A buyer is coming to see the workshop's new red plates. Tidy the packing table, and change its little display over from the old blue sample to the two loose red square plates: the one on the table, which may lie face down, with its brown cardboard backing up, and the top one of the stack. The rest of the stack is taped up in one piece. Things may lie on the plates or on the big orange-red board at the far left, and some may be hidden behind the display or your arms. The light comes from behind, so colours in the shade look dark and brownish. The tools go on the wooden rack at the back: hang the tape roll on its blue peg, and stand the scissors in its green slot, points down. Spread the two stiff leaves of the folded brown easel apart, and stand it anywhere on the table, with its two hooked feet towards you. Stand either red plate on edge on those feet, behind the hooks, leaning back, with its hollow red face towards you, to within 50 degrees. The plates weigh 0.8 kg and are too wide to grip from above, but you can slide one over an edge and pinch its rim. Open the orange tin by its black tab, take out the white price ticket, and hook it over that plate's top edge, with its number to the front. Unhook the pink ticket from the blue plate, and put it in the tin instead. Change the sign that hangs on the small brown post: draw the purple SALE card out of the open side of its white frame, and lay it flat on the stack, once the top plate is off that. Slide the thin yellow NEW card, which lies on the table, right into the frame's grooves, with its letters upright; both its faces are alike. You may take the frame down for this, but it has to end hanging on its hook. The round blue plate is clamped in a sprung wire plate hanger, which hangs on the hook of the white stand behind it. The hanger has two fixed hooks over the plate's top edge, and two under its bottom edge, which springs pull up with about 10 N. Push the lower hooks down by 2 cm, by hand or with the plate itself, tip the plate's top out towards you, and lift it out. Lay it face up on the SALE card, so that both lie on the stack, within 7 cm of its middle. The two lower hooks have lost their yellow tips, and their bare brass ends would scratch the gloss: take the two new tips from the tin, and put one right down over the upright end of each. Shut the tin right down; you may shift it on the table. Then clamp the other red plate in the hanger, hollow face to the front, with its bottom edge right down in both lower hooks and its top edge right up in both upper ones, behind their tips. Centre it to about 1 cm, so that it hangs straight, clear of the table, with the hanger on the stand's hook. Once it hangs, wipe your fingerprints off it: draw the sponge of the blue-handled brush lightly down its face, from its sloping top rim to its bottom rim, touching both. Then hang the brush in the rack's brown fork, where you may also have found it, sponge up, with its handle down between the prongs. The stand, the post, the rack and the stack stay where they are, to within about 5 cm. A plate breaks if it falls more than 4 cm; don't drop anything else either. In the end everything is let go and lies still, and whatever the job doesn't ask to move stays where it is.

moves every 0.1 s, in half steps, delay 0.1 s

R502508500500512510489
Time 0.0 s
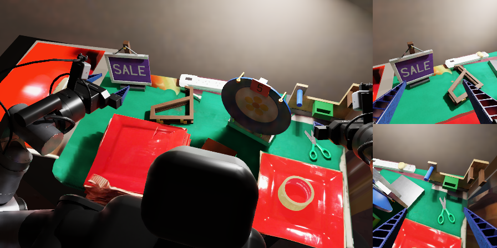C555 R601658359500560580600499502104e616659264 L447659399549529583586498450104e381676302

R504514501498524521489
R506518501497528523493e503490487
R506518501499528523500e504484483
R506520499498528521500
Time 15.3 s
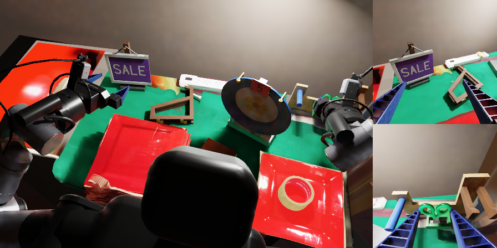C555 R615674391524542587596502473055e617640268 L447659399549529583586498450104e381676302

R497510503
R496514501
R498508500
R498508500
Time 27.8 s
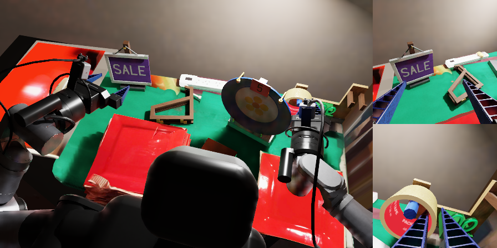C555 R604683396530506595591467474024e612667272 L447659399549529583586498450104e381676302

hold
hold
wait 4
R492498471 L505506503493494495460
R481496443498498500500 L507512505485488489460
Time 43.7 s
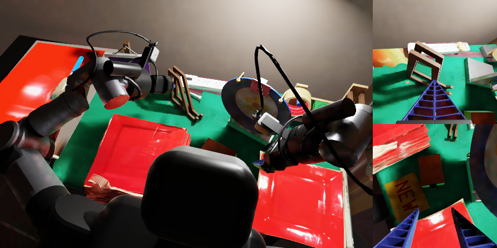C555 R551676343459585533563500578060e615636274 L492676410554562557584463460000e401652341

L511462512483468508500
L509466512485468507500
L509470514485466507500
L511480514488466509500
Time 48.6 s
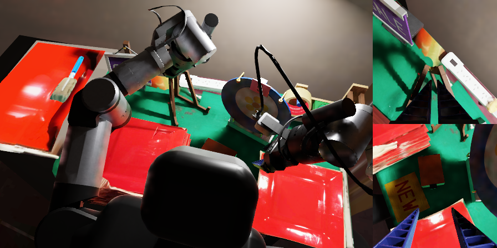C555 R551676343459585533563500578060e615636274 L492677423482586547581486556015e456626350

L496506499
L502486489
L506474478
L509464476
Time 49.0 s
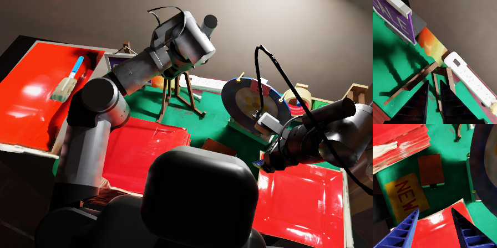C555 R551676343459585533563500578060e615636274 L491677421481587546581487557022e456626350

L509464476
L505476487
L503490495e495484495
Le495488497
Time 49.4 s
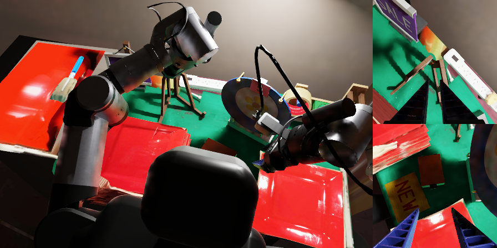C555 R551676343459585533563500578060e615636274 L493672418482587546581487557022e455623349

L498494502
L500496502
L500496502
hold
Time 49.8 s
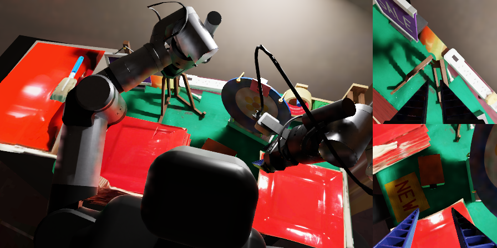C555 R551676343459585533563500578060e615636275 L492672418481587546581487557022e454622349

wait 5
R471508500500494498500 L502496500502502489500
R443514500499486496500 L504494499501504477500
R428518497499482496500 L502494498499504476500
R430518499500482498500 L503496497499504476500
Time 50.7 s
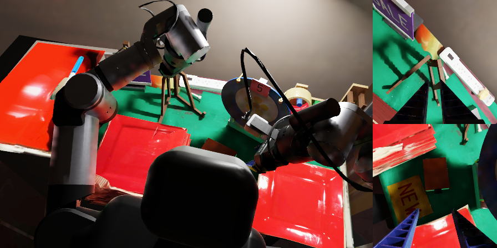C555 R543678343458585530559500581060e613638281 L493670418491588547580478556022e448622350

R430518497500482498500 L506496499500504473500
R432518498497482497500 L502496500501504475500
R430518499499482496500 L502496498501506475500
R431518501499484496500 L502496498501504475500
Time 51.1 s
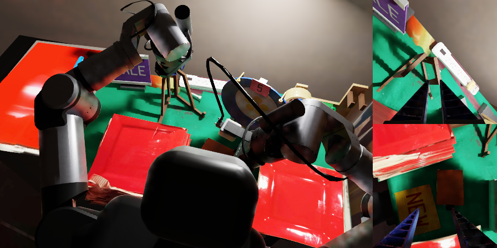C555 R529682343456586524548500588060e607642294 L495669418509588547577464553022e436623350

R432518498499482496500 L500496498501504475500
R433518500497482497500 L502496498503504475500
R431518501498484498500 L498496500503504475500
R433518500500484498500 L498496498501506475500
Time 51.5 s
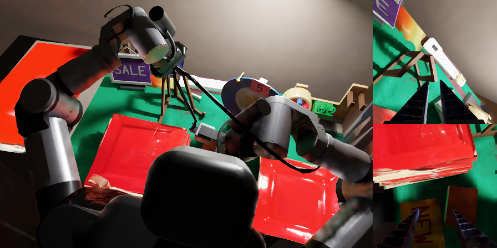C555 R515685343455587518536500593060e598644306 L495668418526583548570449550022e425626349

R433516500500484498500 L494494499502504473500
R429516503500484498500e437514549 L494494499506504470500
R446512504500488498500e448512536 L494498499503504477500
R464506504500494498500 L489498498505504476500
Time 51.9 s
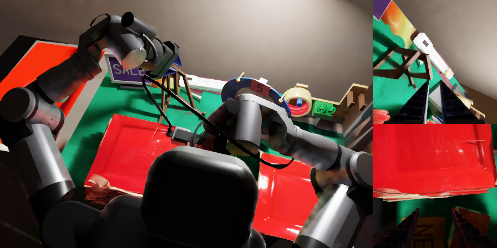C555 R501689343454588512526500597060e587646315 L495666418544575549561435545022e413630346

R471500508 L488492501507504468500
R471500508 L477494499509504465500
R471500508 L475494497511504465500
R467498509 L466494493513502466500
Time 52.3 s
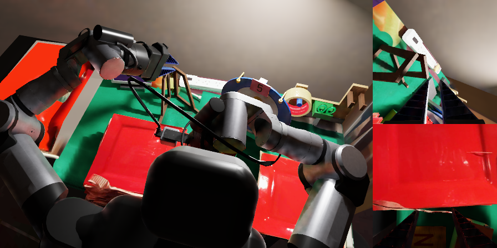C555 R495689344455589511524500597060e581646319 L493664418562559552545419539022e401634340

R465496510 L458496493513500466500
R466496512 L442496488516500470500
R465498510 L430498487518498471500
R477498507 L453502490511496483500
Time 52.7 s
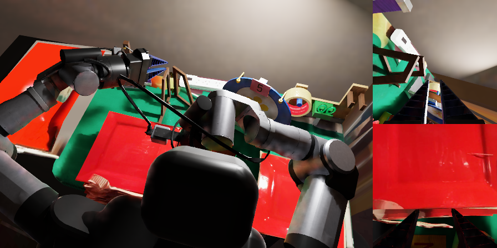C555 R489690345455589511524500597060e576645321 L484661417574535557524407527022e388637328

R480496504 L452508488506494490500
R479496507 L442496480514498489500
R473496508 L426502479514496489500e462554437
R482496504 L452504486507496492500
